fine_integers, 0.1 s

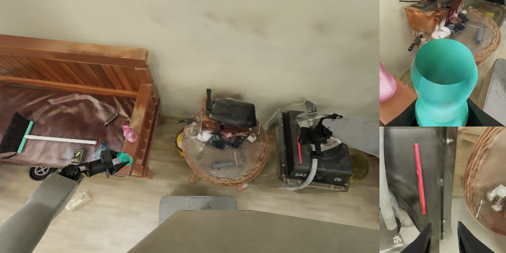R 424 -485 254, 1 -1 -100, 12 99 -1, 29. L 331 345 284, 40 -78 -48, -89 -46 1, 43. Base. Head 0 68. Camera 159 60 1115, 37 0 -93, 0 -100 0
42396,-48544,25383,1871,31289,-159,2861,33114,34474,28430,19889,-12053,11685,4323,0,0,0,0,11937

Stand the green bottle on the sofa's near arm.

42690,-48094,26058,1862,31259,-110,3006,32928,35952,27514,19980,-12033,11670,2962,0,0,0,0,11929
